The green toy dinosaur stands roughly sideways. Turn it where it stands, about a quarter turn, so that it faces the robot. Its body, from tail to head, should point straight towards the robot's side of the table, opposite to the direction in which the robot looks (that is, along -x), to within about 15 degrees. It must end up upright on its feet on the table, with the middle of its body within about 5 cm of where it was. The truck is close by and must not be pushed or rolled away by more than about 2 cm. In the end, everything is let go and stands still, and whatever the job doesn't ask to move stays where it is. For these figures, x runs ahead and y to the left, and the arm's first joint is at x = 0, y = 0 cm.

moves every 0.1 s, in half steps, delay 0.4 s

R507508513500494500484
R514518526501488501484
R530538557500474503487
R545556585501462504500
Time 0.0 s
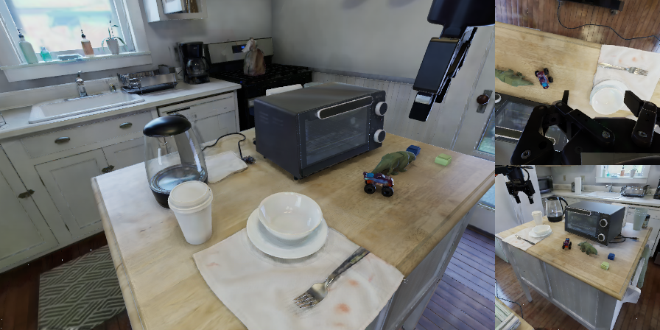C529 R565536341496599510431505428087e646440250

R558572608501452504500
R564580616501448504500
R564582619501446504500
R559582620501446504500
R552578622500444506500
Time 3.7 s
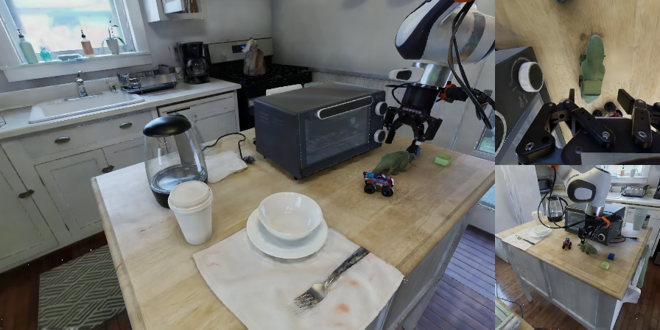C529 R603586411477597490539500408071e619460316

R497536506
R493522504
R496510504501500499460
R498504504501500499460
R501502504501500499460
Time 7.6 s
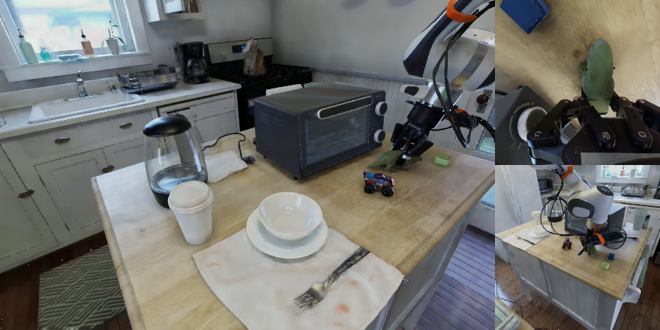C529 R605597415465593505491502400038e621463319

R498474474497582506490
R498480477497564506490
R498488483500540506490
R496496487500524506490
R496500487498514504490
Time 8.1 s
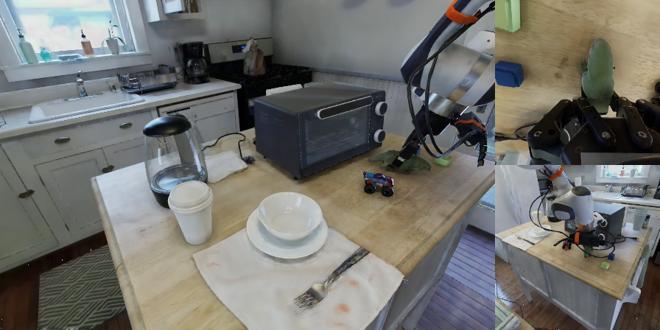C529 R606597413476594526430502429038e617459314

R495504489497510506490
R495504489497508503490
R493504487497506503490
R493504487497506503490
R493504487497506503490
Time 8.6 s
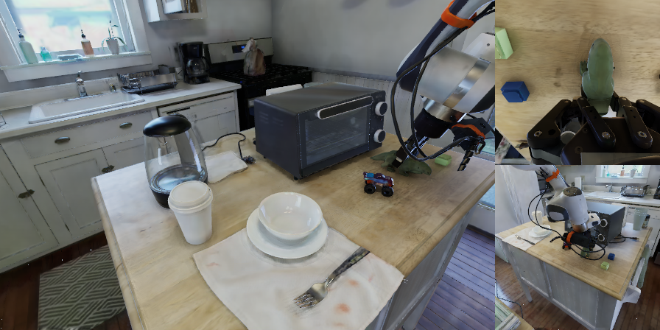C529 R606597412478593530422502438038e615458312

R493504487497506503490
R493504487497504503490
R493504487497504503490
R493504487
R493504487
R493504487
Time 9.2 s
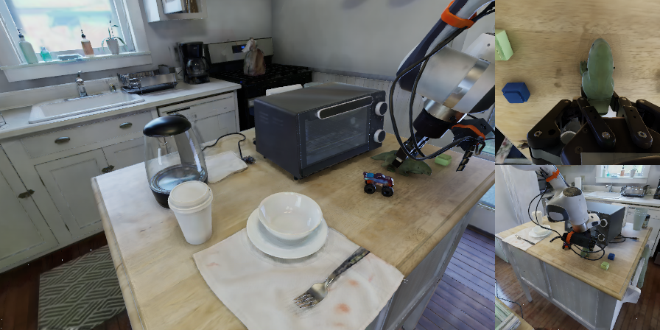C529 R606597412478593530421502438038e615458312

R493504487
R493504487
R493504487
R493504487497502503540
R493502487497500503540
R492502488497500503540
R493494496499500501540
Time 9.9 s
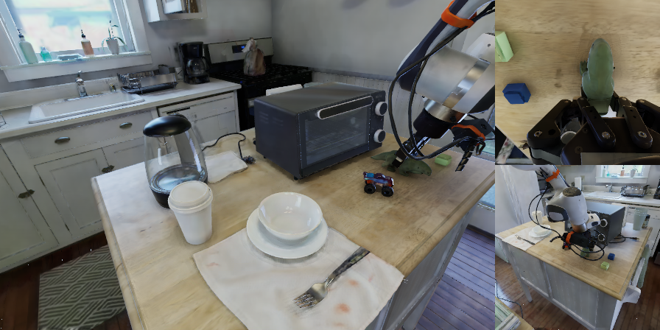C529 R606597412478593530420501440038e615458312

R496478507501500501532
R497466511501500501522
R500434511501500501512
R500402511
R498372507
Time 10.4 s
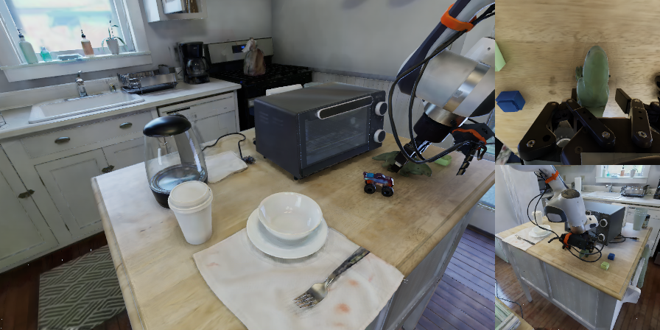C529 R605599409478593528420500440075e615458312

R497356497
R497372489
R500396483497496506500
R502434482
R503462483
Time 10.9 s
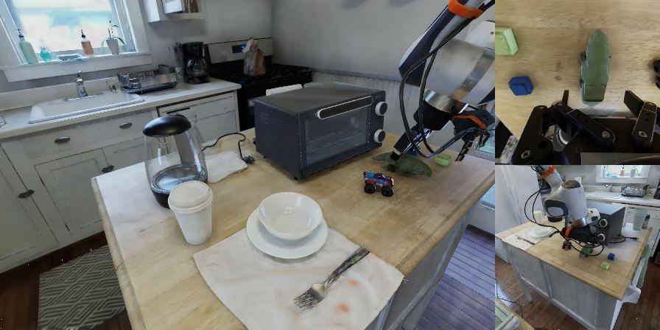C529 R605586413480593530420502441087e616454307

R505480487
R504486490
R503484494
R503482497
R501482499
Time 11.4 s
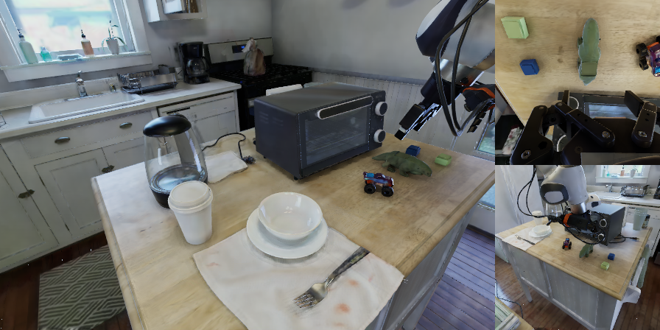C529 R605575412478593530420500440087e620448299

R500484500
R500490500
R500496500
hold
hold
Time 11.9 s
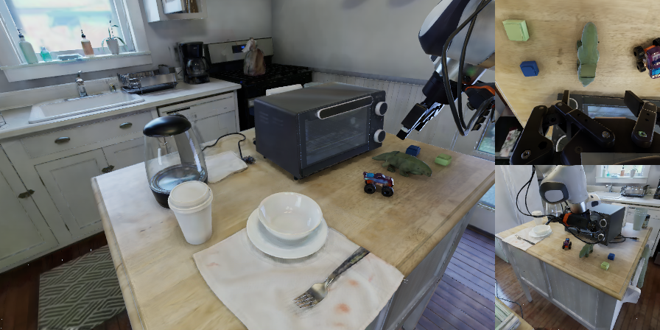C529 R605574411477593529420500439087e621448298

hold
hold
hold
hold
hold
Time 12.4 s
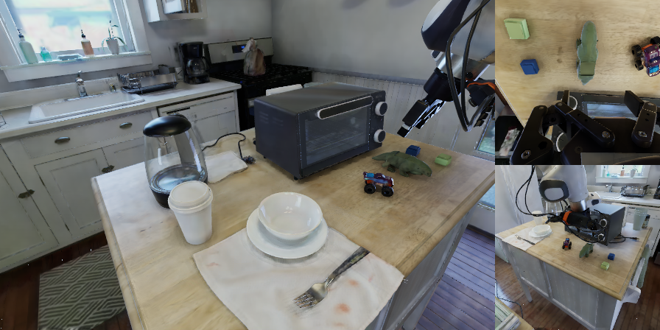C529 R605573411477593529421499439087e622447298

hold
hold
hold
hold
hold
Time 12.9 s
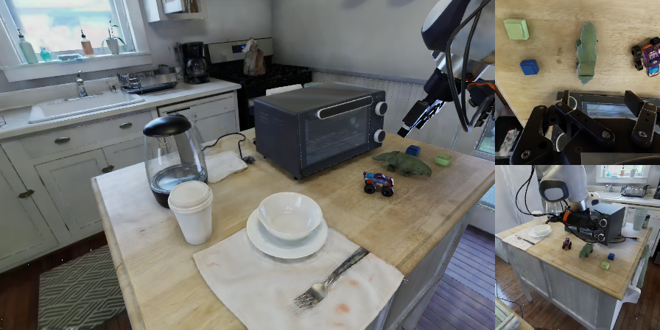C529 R605573411477593529421499439087e622447298

hold
hold
hold
hold
hold
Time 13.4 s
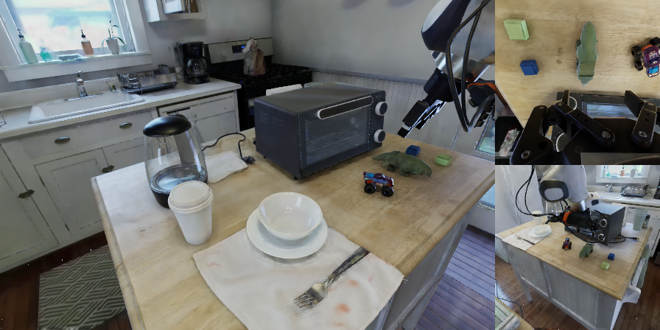C529 R605573411477593528421499439087e622447298

hold
R500498503
done
